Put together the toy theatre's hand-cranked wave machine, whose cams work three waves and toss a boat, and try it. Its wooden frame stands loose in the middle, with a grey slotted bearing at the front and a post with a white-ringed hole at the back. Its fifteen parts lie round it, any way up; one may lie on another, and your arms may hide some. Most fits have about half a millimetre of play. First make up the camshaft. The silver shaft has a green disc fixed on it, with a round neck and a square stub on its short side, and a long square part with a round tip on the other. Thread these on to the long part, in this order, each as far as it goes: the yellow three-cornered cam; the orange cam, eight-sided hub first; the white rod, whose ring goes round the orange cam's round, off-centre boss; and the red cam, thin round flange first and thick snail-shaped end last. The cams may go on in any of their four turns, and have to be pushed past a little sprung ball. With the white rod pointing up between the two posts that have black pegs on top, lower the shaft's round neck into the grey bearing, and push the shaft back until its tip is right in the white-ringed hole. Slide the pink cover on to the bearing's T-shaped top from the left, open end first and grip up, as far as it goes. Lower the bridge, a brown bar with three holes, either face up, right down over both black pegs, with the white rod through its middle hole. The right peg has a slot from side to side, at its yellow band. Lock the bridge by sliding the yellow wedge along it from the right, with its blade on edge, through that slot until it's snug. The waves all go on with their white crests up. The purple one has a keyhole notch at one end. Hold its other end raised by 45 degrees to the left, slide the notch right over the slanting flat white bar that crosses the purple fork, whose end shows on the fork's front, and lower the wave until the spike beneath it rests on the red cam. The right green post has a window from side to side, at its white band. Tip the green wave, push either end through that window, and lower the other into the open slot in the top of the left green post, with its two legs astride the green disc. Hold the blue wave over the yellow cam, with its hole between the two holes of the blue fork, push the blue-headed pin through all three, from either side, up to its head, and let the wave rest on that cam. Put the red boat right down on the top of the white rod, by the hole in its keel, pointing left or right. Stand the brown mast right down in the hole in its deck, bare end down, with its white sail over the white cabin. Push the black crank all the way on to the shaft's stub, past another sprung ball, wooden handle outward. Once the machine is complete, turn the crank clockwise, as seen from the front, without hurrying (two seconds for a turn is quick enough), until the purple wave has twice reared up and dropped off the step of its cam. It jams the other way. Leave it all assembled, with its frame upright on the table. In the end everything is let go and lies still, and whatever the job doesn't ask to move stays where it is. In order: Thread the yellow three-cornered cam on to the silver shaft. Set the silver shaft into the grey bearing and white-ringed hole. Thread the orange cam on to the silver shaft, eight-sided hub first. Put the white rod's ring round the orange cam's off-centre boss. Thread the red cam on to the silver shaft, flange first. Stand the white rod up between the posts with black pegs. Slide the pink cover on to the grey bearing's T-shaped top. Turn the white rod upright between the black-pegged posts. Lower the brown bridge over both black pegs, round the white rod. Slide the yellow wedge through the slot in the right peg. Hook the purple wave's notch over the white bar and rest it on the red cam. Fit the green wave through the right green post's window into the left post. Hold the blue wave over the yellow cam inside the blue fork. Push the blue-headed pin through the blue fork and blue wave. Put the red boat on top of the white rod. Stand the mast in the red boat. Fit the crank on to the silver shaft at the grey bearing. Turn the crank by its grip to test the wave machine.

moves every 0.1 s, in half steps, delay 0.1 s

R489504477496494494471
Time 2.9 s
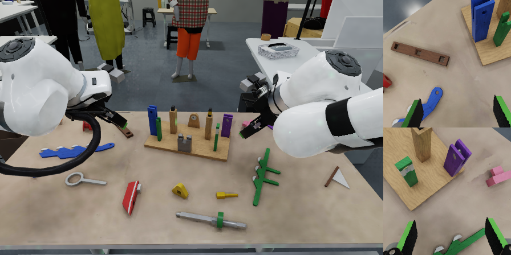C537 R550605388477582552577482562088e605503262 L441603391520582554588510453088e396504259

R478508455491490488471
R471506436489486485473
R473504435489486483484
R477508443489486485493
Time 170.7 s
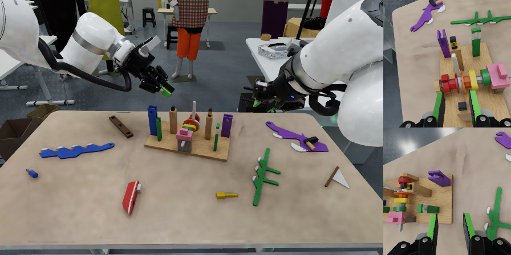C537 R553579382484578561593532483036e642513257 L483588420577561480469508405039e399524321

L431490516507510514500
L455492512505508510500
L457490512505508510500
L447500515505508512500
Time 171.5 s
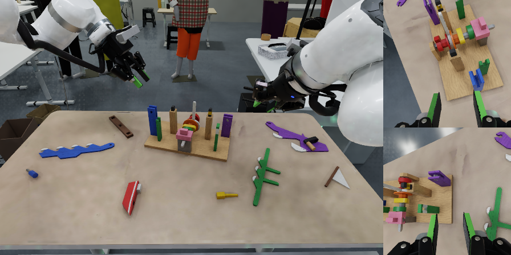C537 R553579382484578561593532483036e642513257 L460585427563575479456512411045e396526323

L425502522507512514500
L449500513506506508500
L457508512503508510500
L447514513505510514500
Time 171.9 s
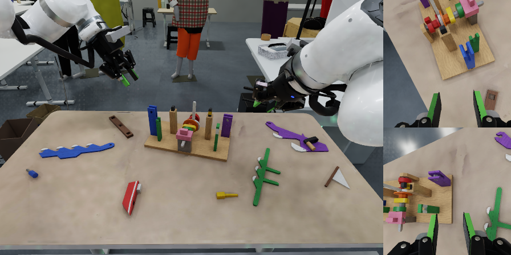C537 R553579382484578561593532483036e642513257 L448586430555581479450512414045e395529326

L427518520507512516500
L453510514504508508500
L464522508503508510500
L457538512505510512500
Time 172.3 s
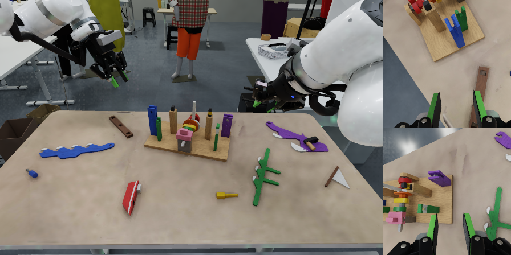C537 R553579382484578561593532483036e642513257 L437589433547586479443511419045e394532328

L443548517507512514500
L463530510504506508500
L478536507503508510500
L482552505505510514500
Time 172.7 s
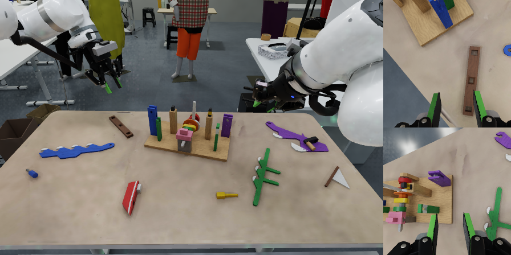C537 R553579382484578561593532483036e642513257 L429598436538590479436509424045e394534330

L476572507505512516500
L484548505504508508500
L484540503503508510500
L484546503503510512500
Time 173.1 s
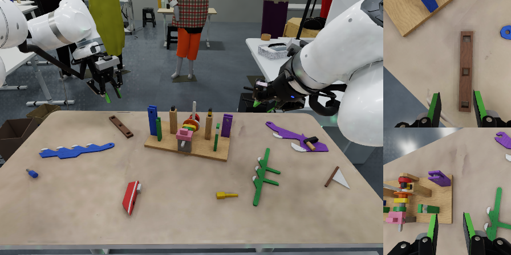C537 R553579382484578561593532483036e642513257 L425609437529593479430506428045e395535331

L488558501503508512500
L490548503504506508500e496506504
L488522501502504506500
L494516498502502504500
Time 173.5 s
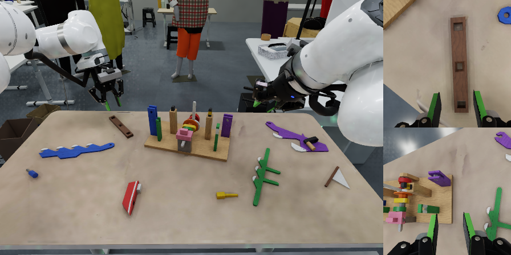C537 R553579382484578561593532483036e642513257 L423619437521596480426502433045e396536332

L498520498
L500524496500502502500
L498516496
L498510500502502504500
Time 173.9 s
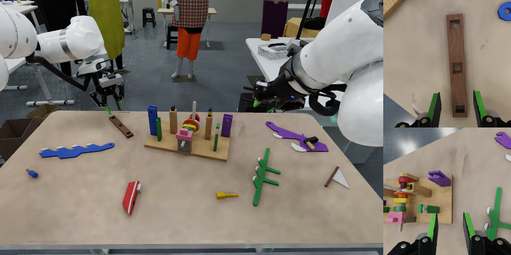C537 R553579382484578561593532483036e642513257 L423623437520596480425502434045e396536332

L498512500
L500514498
L496512496
L496506498
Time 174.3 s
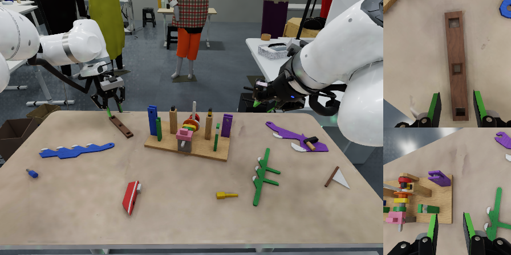C537 R553579382484578561593532483036e642513257 L423625437518596481424501434045e396536332

hold
hold
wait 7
L502518496500502502500
L504532492
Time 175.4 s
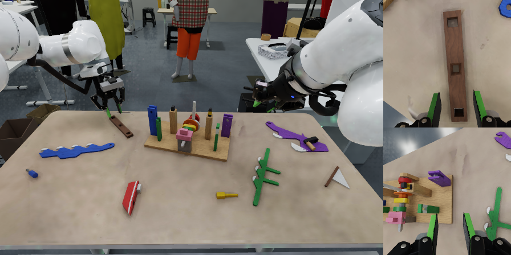C537 R553579382484578561593532483036e642513257 L423626436518596481424501434045e396536332

L508532496
L506524498
L504518500
L504520498
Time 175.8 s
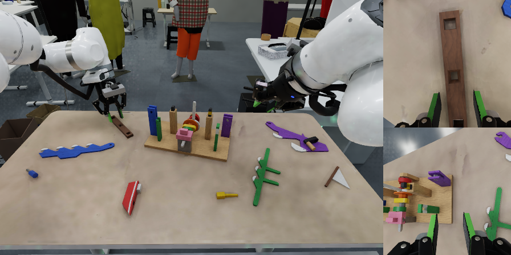C537 R553579382484578561593532483036e642513257 L424632435517597480424500435045e396536332

L504518500
L504516500
L504512502
L504512502
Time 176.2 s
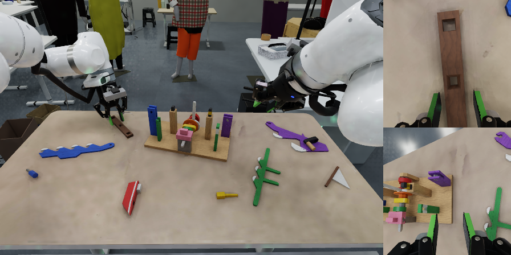C537 R553579382484578561593532483036e642513257 L425635434517597480424500435045e396536332

L502512500
L502510500
L502506502
L502500504500500500460
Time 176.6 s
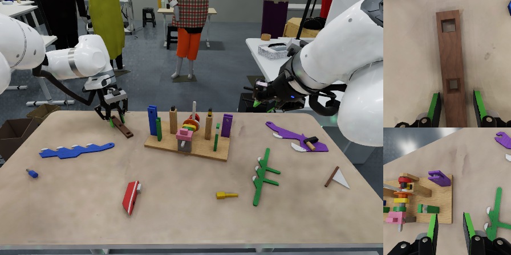C537 R553579382484578561593532483036e642513257 L425637434517597480424500435045e396536332

L500500504500500500460
L500500502500500500460
L502502502500500500469
L502502502500500500474
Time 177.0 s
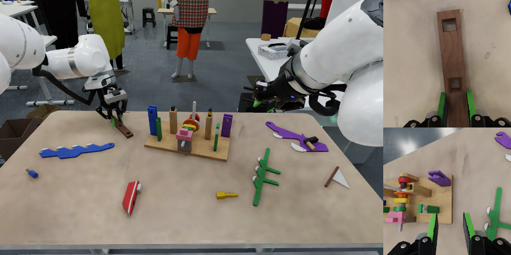C537 R553579382484578561593532483036e642513257 L425636434517597480424500435026e396536332

L502502502500500500475
L500502502500500500475
hold
hold
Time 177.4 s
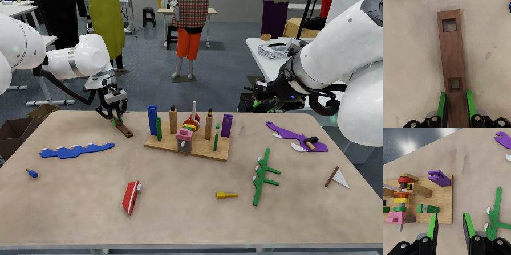C537 R553579382484578561593532483036e642513257 L425636434517597480424500435026e396536332

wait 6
L500474500
L500444500
L506404496500492500490
L514386491500486500490
L523386489500484500490
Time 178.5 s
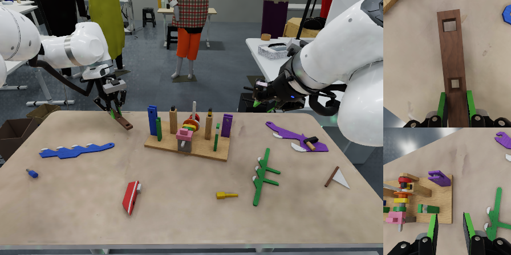C537 R553579382484578561593532483036e642513257 L426624435517597482427500432026e397533330

L525392489498482500490
L533394490498482500490
L539396486500484500490
L561408481500484500490
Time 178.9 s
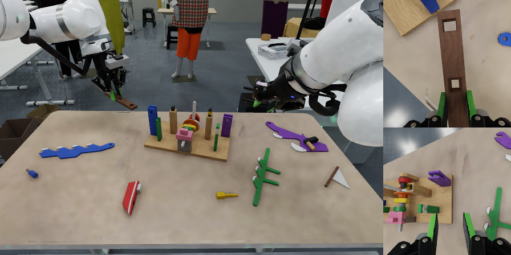C537 R553579382484578561593532483036e642513257 L432599433519597485437500422026e400528325

L575422476500482498490
L577452478498484498490
L569470480498488498490
L563478481500490500490
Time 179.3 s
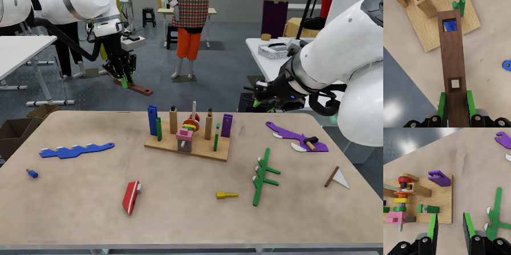C537 R553579382484578561593532483036e642513257 L448588429521597486446500416026e404525322

L539484488500494500490
L541488484500492500490
L551494483500490498490
L575492478500488498490
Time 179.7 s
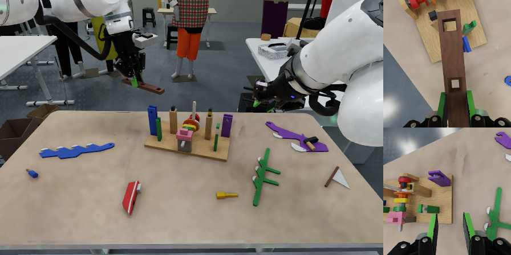C537 R553579382484578561593532483036e642513257 L456586427522597487451500413026e406524321

L547492482500492500490
L539496488500494500490
L547498488500490500490
L575498478500488500490
